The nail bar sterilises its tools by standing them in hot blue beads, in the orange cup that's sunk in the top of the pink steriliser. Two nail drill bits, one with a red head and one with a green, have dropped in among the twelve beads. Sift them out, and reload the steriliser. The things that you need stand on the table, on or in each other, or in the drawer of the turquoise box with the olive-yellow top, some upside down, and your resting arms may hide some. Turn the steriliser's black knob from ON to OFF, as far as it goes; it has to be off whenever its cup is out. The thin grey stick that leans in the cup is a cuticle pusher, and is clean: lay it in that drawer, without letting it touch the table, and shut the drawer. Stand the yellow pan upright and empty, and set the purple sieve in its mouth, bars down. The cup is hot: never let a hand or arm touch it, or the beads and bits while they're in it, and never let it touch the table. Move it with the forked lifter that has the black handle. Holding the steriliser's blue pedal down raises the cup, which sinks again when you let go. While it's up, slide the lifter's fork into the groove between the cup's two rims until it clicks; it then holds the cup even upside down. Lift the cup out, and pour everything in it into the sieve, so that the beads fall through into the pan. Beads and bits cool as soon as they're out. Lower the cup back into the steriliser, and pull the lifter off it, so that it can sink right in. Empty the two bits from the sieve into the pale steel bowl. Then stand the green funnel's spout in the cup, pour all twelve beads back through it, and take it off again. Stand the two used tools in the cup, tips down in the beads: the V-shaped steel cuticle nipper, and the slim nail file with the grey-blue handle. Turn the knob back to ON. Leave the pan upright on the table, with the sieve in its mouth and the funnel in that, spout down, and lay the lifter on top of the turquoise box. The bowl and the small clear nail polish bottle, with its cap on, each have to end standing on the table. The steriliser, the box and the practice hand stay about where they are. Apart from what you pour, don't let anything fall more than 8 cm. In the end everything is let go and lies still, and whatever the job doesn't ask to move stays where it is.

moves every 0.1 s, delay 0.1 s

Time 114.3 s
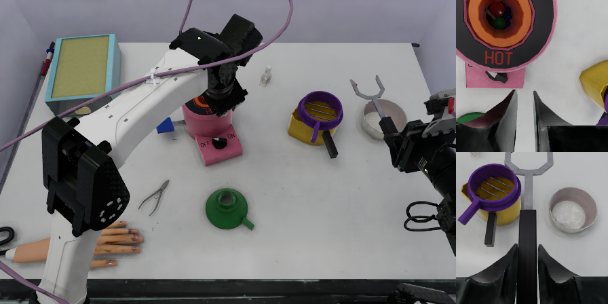C560 R581640343482531593598498520018 L498650367496587550585476548014

R467509501496494502490 L478492493493490497500
R469509502497495502490 L477491493493489497500
R468510504497495502490 L478489493494489497500
R459509504498493502490 L476489493493488496500
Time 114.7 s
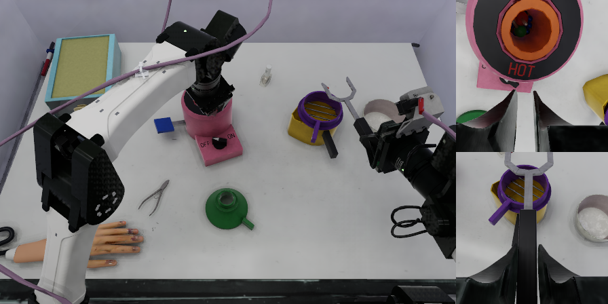C560 R568640343472532590595498530018 L492651367493590544578477559014

R467508504498495502490 L480488493495490497500
R469507504498495501490 L479487493495489497500
R468506505499495501490 L479487493494488497500
R460506506499493501490 L477488493493487496500
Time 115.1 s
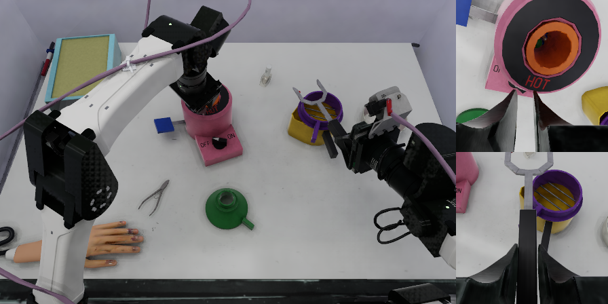C560 R557642343464533587592499539018 L486651368491591539571478567014

R467503506499494502490 L480488494494489497500
R467499507500495502490 L479490494494488497500
R465495509501495502490 L479491494494488497500
R456492509502492502490 L478492494493487497500
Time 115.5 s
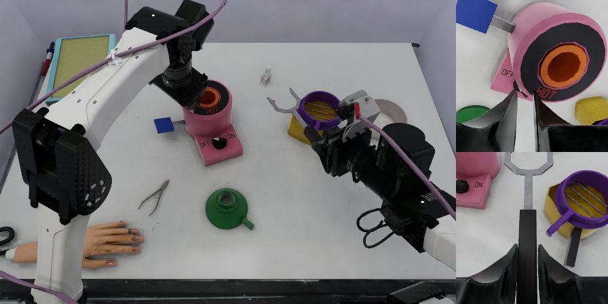C560 R545646343455536582588500548018 L479650369489594534560479577014

R464492509502494502490 L481492495494489498500
R466489509502494502490 L480493495494489498500
R464486510502494502490 L480497493492488498500
R455484510502492502490 L477500492491486497500
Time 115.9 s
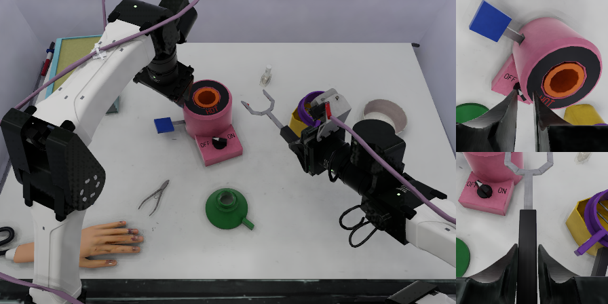C560 R533646344448536577583499556018 L472648370488595530550479584014

R463487509501494502490 L481500493491488498500
R468489507501495502490 L477503494490485497495
R471489507500495502490 L474504494488481496495
R477490507500497502490 L474516494486478496500
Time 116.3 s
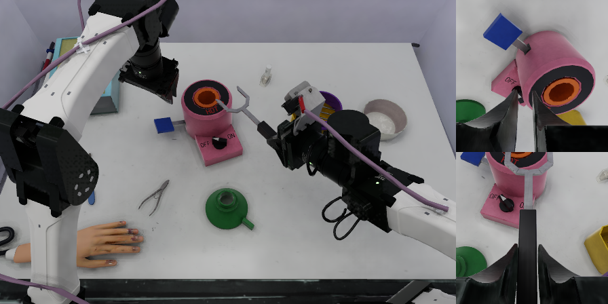C560 R522644345441535573577499563018 L466646371489596526536480591011

R484492506 L474526494484477496500
R494496504 L485534491484480496500
R497497504 L495534489485485497500
R497497504 L501533487486489498500
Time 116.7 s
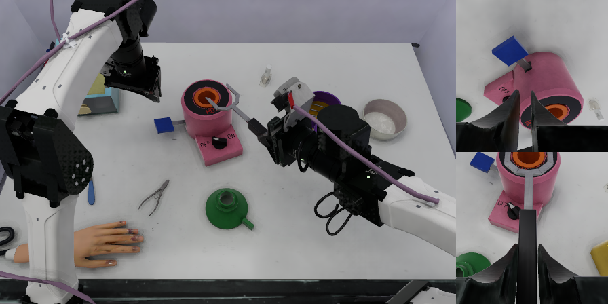C560 R518643345439534571576499566018 L458649373489598516515485598009

R497497504 L502531487487492498500
R497497504 L501529488488493499500
R498497503 L500524489490495499500
R499499501 L500522491491495500491
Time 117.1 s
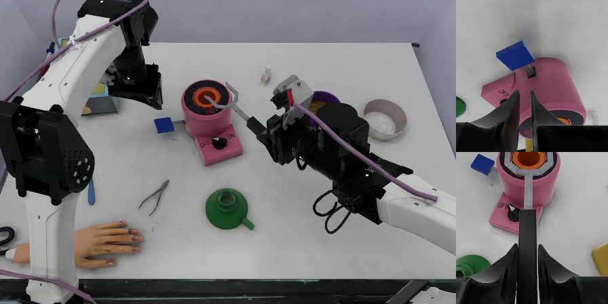C560 R517642346439534571576500565018 L458655372490599510506491599009

L500522491491496500491
L500522491491496500500
L499524490490496500500
L499523490490496500500
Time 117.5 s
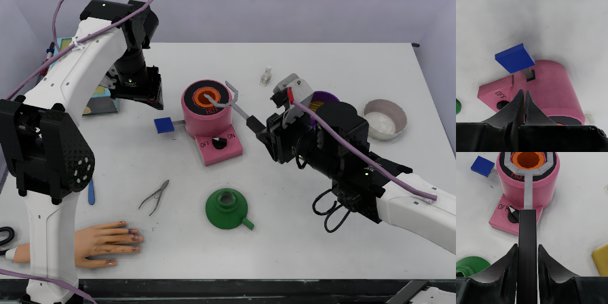C560 R517642347439534571576501565018 L458657372491599508503492600000

L499520490490497501500
L499516490491499501500
L499514489492499501500
L500511490493500501500
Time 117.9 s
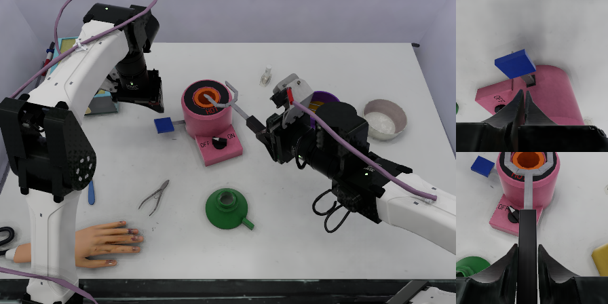C560 R517642347439534571576501565018 L458660372491599506500494600000

L500510491493500501500
L500510491493500501500
L500508492494500501500
L500501495
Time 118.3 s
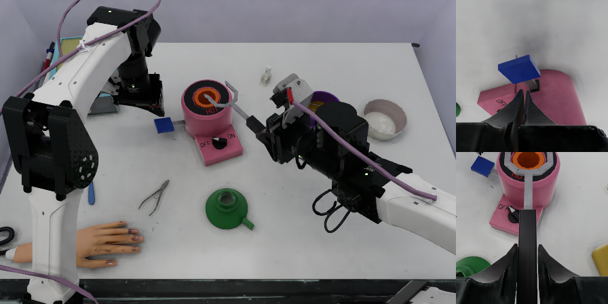C560 R517642346439534571576501565018 L458663370491600501500499600000

L500494498
L500493500
L501496500
L500497500
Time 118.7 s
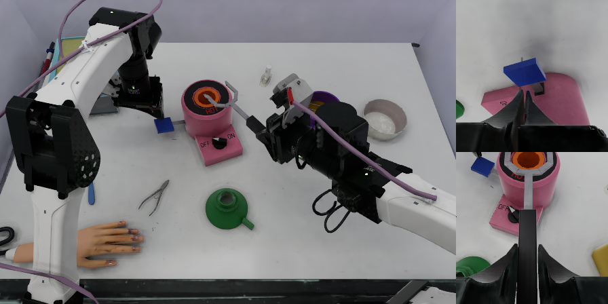C560 R517642346439534571576501565018 L458663369490600499500501600000

L500497501
L501497501
L501497501
L500497501
L500498501
L501498500
L500498500
L500498500
L500498500
L500498500
L500498500
L500498500
hold
R501502499 L501503500
R501505498 L501508500
R503512496 L501519499
R505519493501500500490 L502528499
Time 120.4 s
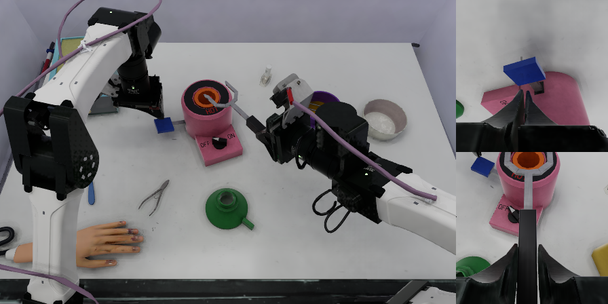C560 R517642346439534571576501565018 L458663369491600499500500600000

R507526491 L501530500
R507527490 L500527503
R503518495 L500523505503500499500
R499511500503500502490 L501523505
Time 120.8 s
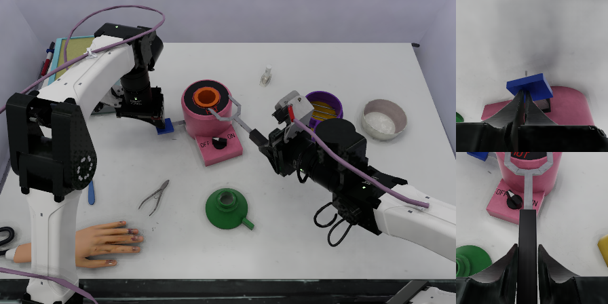C560 R519650343439536571576501565018 L457670368490600498500502600000

R497505503503500502490 L501523504
R495502506 L501524504
R494502507 L501523503
R495501507 L501522502
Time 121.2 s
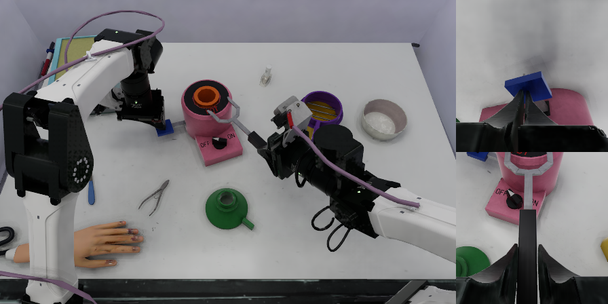C560 R518652344439534571576500565018 L458672368491600501500499600000

R494499508 L500522502
R493494510 L500519501
R491490512503500502490 L500519501
R492490511503500502490 L500519501
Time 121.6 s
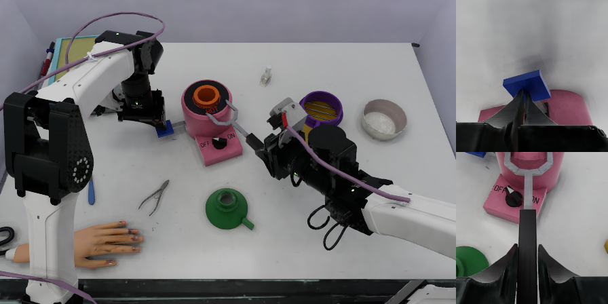C560 R517655345439535571576500565018 L458673368491600501500499600000

R493490510503500502490 L500518501
R493491509502500502490 L500517501
R494491508 L500516500
R495491507 L500515500
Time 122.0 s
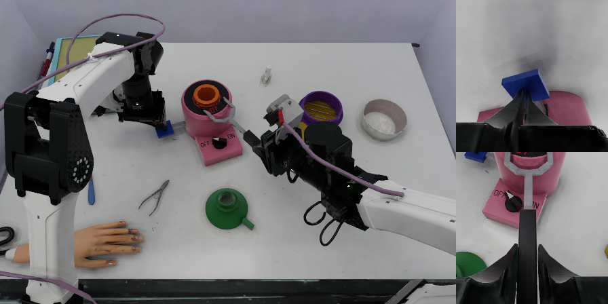C560 R516655347439535571576500565018 L458674369491600502500498600000

R496492505 L500512499
R497492504 L499506499
R497493504 L499501499
R497493504 L499501498
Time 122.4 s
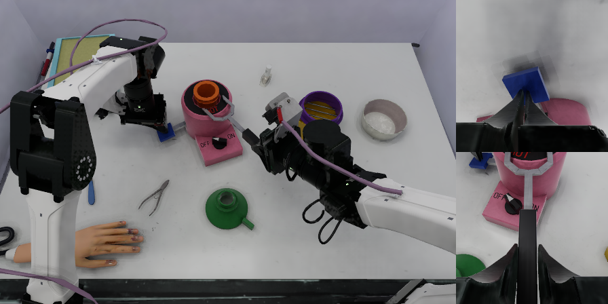C560 R515654347439534571576500565018 L458677369491600500500500600000

R498495503 L499501498
R499498501 L499501499
L499501498
L499501499
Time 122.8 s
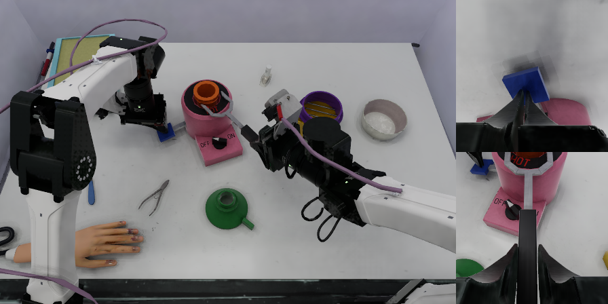C560 R514653348438533571576500565018 L458677369491600500500500600000

L499501499
L499501499
L499501499
L499501499
R500501500 L499501498
R499501501 L499501498
L499501498
R499501501 L499501499
R498500502 L499501498
R498500502 L499501498
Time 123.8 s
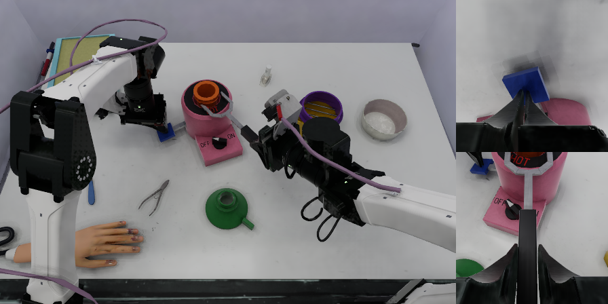C560 R514653348438533571576501565018 L458677369491600500500500600000

R498499502 L499501499
R498498502501500500490 L499501499
R498498502 L499501499
R497497503 L499501498
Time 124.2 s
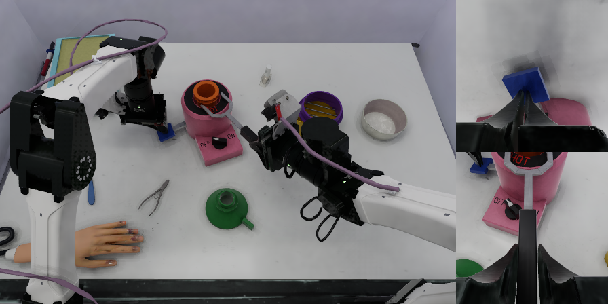C560 R514654349438533571576501565018 L458677369491600500500500600000

R497498503 L499501498
R498498503 L499501499
R499499502 L499501499
R499499502 L499501499
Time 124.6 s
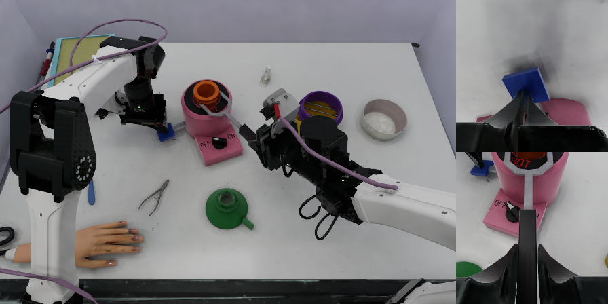C560 R513653349438533571576501565018 L458677369491600500500500600000

R499499502 L499501499
R498499502 L499501498
R499499502 L499501499
R499500502 L499501499
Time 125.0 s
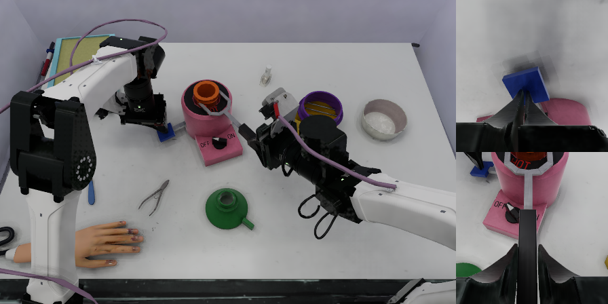C560 R513653350438533571576501565018 L458677369491600500500500600000

R499500502 L499501499
R499500502 L499501499
R499500502 L499501499
L499501499
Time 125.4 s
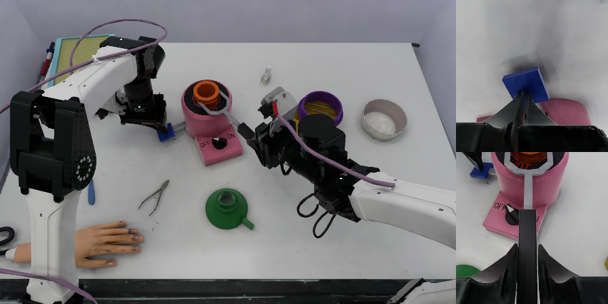C560 R513653350438533571576500565018 L458677369491600500500500600000

R499500502 L499501499
L499501498
L499501499
R499501501 L499501499
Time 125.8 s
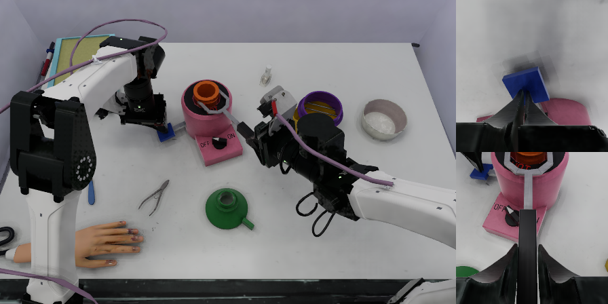C560 R512653351438532571576500565018 L458677369491600500500500600000

R499501501 L499501499
R499501502 L499501499
L499501499
R500500502 L499501499
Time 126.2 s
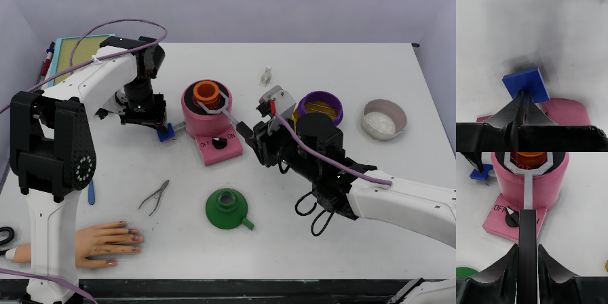C560 R512653351438533572576500565018 L458677369491600500500500600000

R500500502 L499501499
R499500502 L499501499
L499501498
L499501499
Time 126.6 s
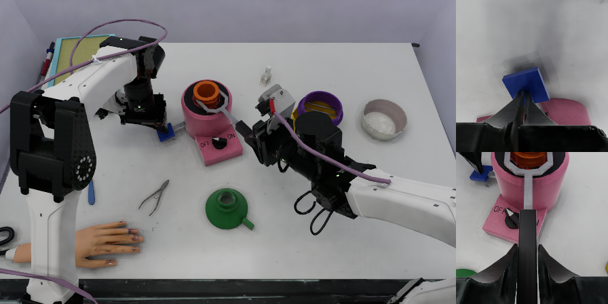C560 R512653351438532572576500565018 L458677369491600500500500600000

R499501501 L499501498
R499501502 L499501498
R498501503 L499501499
R498501503 L499501499
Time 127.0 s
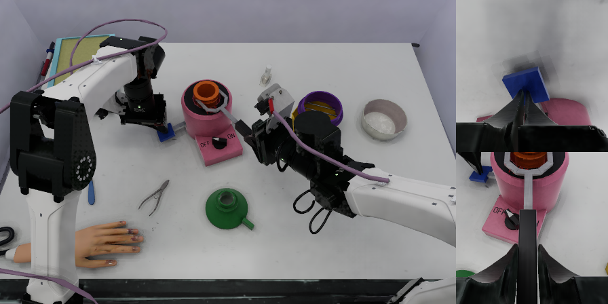C560 R511653352438532572576500565018 L458677369491600500500500600000

R497501504 L499501499
R496500505 L499501499
R495500506 L499501498
R494500506 L499501499
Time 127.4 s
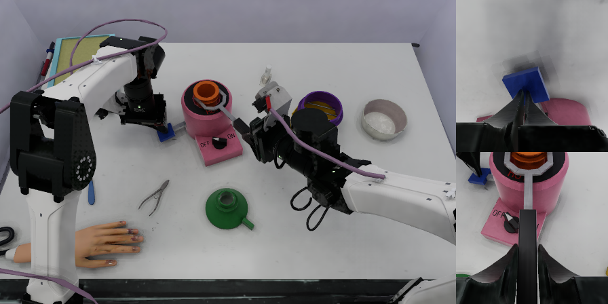C560 R510653353438533572576500565018 L458677369491600500500500600000

R495501505 L499501499
R496502505 L499501499
R495502506 L499501499
R495502505 L499501499
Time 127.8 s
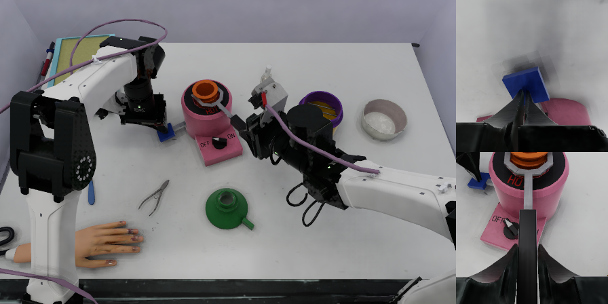C560 R508653355438532572576500565018 L458677369491600500500500600000

R495502506 L499501498
R495502505 L499501498
R496502505 L499501499
R496503504 L499501498
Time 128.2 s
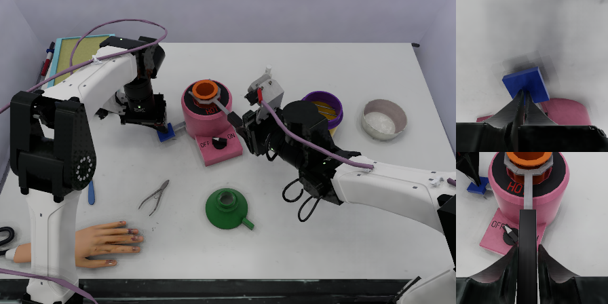C560 R507652357438532572576500565018 L458677369491600500500500600000

R497503503 L499501499
R498503502 L499501499
R498503502 L499501499
R500500500500500500490 L499501499
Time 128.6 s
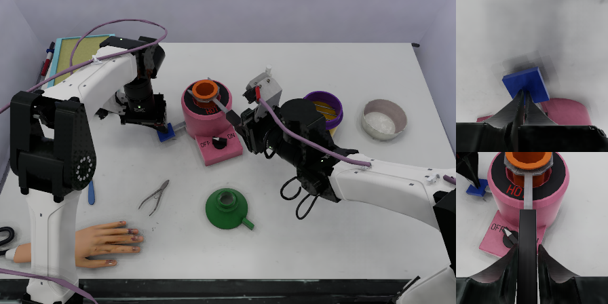C560 R506652358438532572576500565018 L458677369491600500500500600000

L499501499
L499501498
L499501498
R500498499 L499501498
R500496499 L499501499
R501489498 L499501498
R501482498 L499501498
R501470497 L499501498
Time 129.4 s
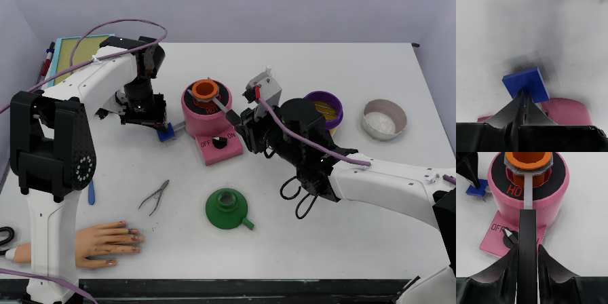C560 R506652358439532572576500565018 L458677369491600500500500600000

R501460497 L499501498
R501450497 L499501499
R501442498 L499501498
R501446498503500502490 L499498498
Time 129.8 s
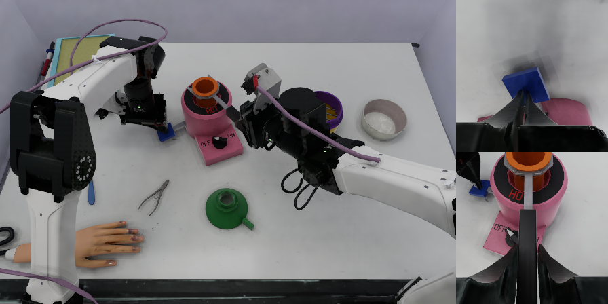C560 R506646358439535571576500565018 L458677369491600500500500600000

R502454497502500502490 L499494498
R503470496 L499483498
R504482495 L499474498
R503487496 L499473499
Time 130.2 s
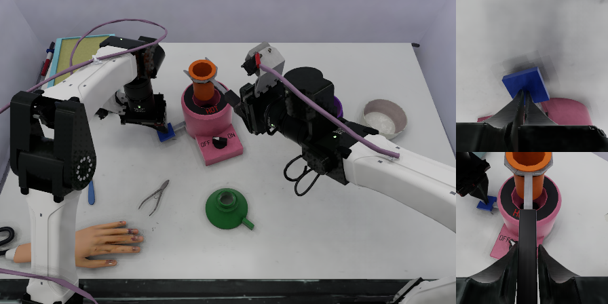C560 R506636359439534572576500565018 L458676369491600500500500600000

R503485497 L499470499
R502482498503500503490 L498473496
R501480499504500503490 L498472495
R501480499504500503490 L498475494
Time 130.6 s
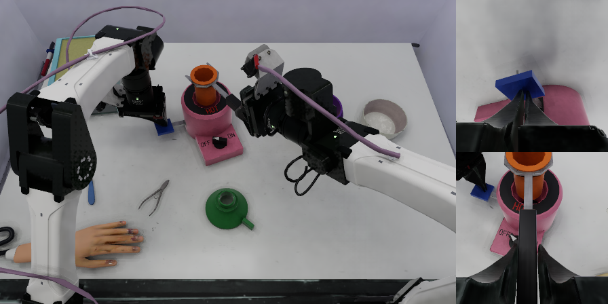C560 R506638358440537571576500565018 L459671370492600502500498600000

R500483500503500503490 L497477493
R500490500 L496480492
R500497501 L497478493
R500503500 L497476493
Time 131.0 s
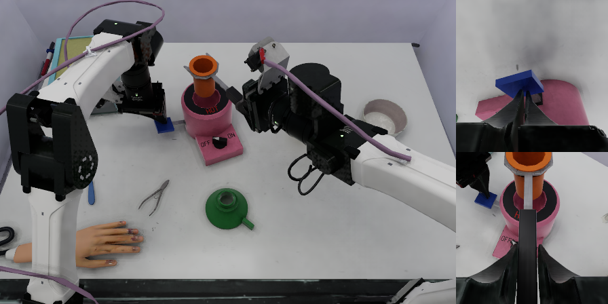C560 R506632358439532572576500565018 L459668370492600501500499600000

R500504501 L497474494
R500504500 L497475493
R500504501 L497478493
R500504500 L496481492
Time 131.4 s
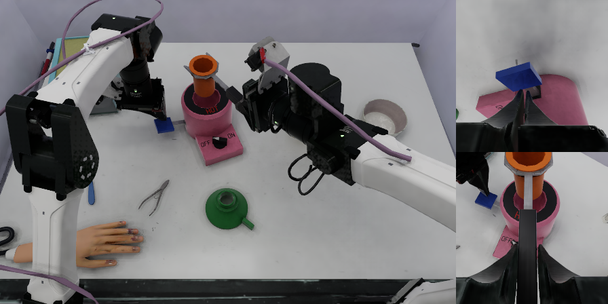C560 R506632358439532572576500565018 L459666371492600501500499600000

R500504500 L496484492
R500504500 L497484493
R500504500 L497484494
R500504500 L497484494
